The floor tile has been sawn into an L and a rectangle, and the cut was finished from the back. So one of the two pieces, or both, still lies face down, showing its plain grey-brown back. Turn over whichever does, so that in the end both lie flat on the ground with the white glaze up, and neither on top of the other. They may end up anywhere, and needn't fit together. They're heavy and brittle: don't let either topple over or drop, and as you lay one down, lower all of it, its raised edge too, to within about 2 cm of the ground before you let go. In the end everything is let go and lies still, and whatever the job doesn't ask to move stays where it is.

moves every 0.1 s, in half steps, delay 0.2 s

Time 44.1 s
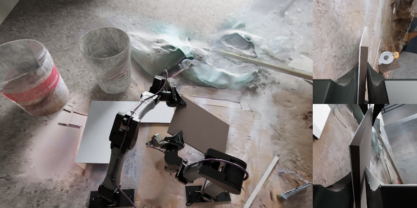C556 R535704347510503599542409499013 L547703388589540519542410492010

R491486509 L439492583504464504491
R491486509 L439492583504466504491
R491486509 L439494581503464506491
R491486509 L439492581503464506491
R491486509 L439494583503464506491
R491486509 L439492583505464506491
R491486509 L439492581506466504491
R491486507 L441492581504466504491
R494488505 L441492579504466504491
R494490503 L443492578506468504491
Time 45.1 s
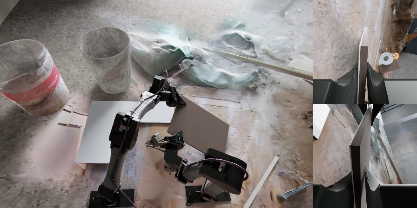C556 R535704348511503599542409498012 L547703389589541520543410493010

R494492503 L444492576506468504491
R494492503 L444492576506468504491
R494492503 L444494576506468504491
R494492503 L444494576506468504491
R494492503 L444494576506468504491
R494492502 L444494576506468504491
R494494502 L444494574505468506491
R494496500 L448494570505470506491
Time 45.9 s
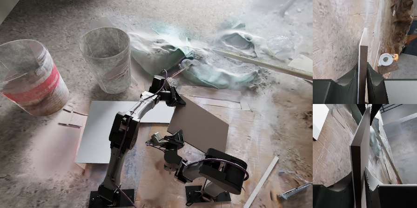C556 R535703348511503599542409498011 L546703390589541521543410494010

R494500498 L450494568505472506491
R496500498 L452494568505472506491
R496500498 L452494568505472506491
R496500498 L452494566507472507491
R496502498 L452494566507472507491
R494502498 L452494566507472507491
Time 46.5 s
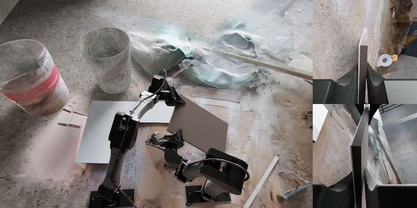C556 R535703349511503599542409498011 L546703390589541522543410495010

R502490494503500508490 L459496559505472506515
R511480491505500512490 L466496553507472507515
R512466495507500517490 L470496544507474507532
R514456499508502523490 L482508527507478511521
R516446505510504527491 L476518518507480513533
R515440509512504529491 L466534519505482516522
R515432513514506531491 L449542510501482518533
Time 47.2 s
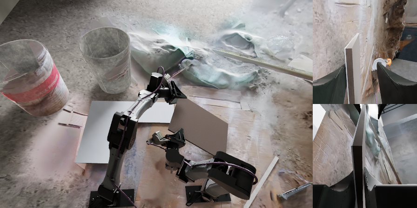C556 R536700348510503599543410498009 L545697393589536527538408495049

R517422517515508535491 L437548505498482520522
R516414519517510538491 L418548495496484520512
R518408522521510540491 L400546494496484520500
R515416517519508536491 L406552496496486520500
R516410519519508536491 L408552491499486534500
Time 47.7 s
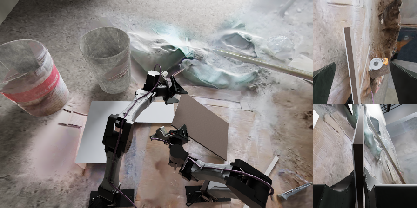C556 R539693350510503599550413497009 L540689391589534530537407494086

R518404524519506538491 L409556481500486548500
R516408521521506536491 L423558490506486547500
R520402522521506538491 L413548503514486547500
R522400524519506538491 L399548504512484549500
R524394526519506542491 L391546505512484553500
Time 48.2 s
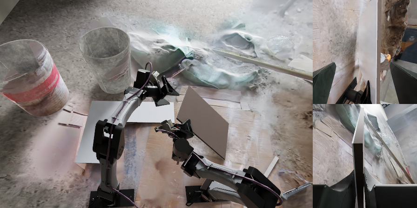C556 R544685354514501599559420492009 L527683383584545529547412498086

R532386529520508548491 L389532507518484552500
R536382531522508550491 L387526505518488552500
R538380531522510554491 L386528501516488551500
R544380532522510556491 L384532501514490551500
R546380532523512558491 L380536496510490553500
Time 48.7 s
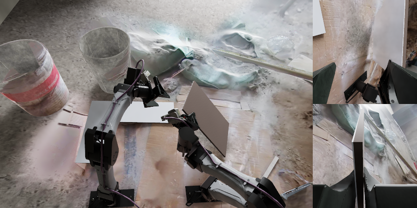C556 R550676360517507598568427493009 L512679378574558534562421499086

R548380530525514560491 L382536496510490553500
R555388513529512561491 L380534494510492553500
R560396497533510559491 L378532490508492553500
R563404487535510559491 L378532490506494553500
R564414481535506557491 L377532488504494552500
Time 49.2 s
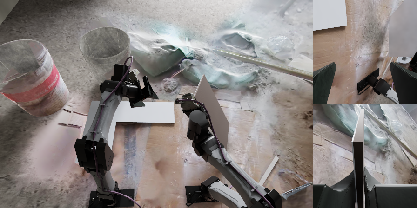C556 R559667365521512597578438490009 L498674373564567538573431499086

R562424477532502555491 L375532484504494552500
R558434475530498553491 L375532482502494552500
R558442479526496550491 L375530478500496552500
R556450482524494548491 L376530476500496552500
R551458486522490546491 L376532474498496552500
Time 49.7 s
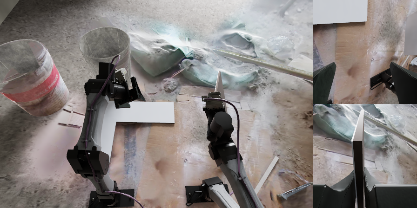C556 R575657360523506597589458481009 L482668367551574543582443500086

R547466490519488544491 L376532470496496554500
R545474494517484543491 L374530466495498556500
R543478495515482541491 L375532464493498556500
R542486499513480539491 L375530458491498555500
R542490503511478539491 L375532454489496557500
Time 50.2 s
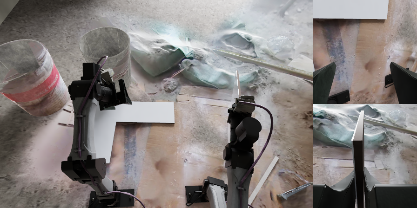C556 R593652354525502597595480475009 L466664361537580548590457501086

R542486505513478539491 L376532452489496557500
R545490510511476539491 L378534442487496559500
R549496512511476541491 L381540432483494561500
R543500514509476539491 L391550431477494558500
R545510514505476541491 L412558451472496546500
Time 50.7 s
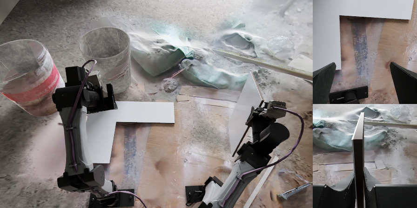C556 R609650351524500597597499476009 L452659352519581555597476502086

R551520514502476544491 L428562470469498536500
R553524516502478544491 L439566483468498527500
R555530519502478546491 L445566485468498525500
R555536521500478546491 L447566486468496523500
R556540525500478548491 L449566486468496521500
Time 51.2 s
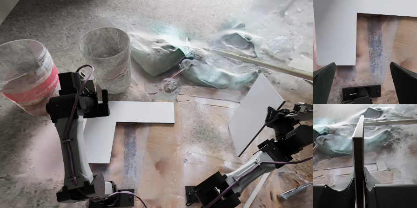C556 R628650350519499598597519482009 L446657347508581558599488503086

R554550528500478550491 L451566486468496521500
R548562532500478554491 L451566486470498522500
R531562533500478550491 L451564486470496522500
R523574538498476554491 L451562486470498522500
R516586547497472558491 L451560488472496522500
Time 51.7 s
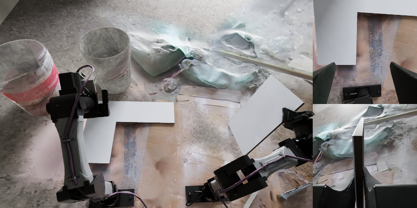C556 R646654351517500599591538484009 L446658347508582557599489503086

R504588548497470556491 L451560488472496522500
R495602556495466560491 L451560486472496522500
R485612563495462562491 L451558486472496522500
R475614566495460562491 L451558486472496522500
R462620571493456562491 L451558488472496522500
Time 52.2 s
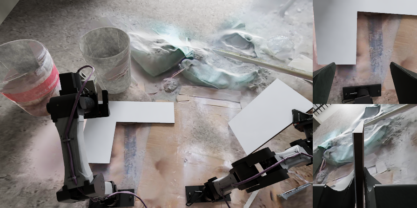C556 R659661353518500598583553484009 L446658346508582557599488503086

R454616576493452556491 L451558488472496522500
R447598578496452546491 L451558488472496522500
R443576580499452538490 L451558488472496522500
R447552578502454530490 L451556488472496522500
R454530572504456522490 L455550488474498520500
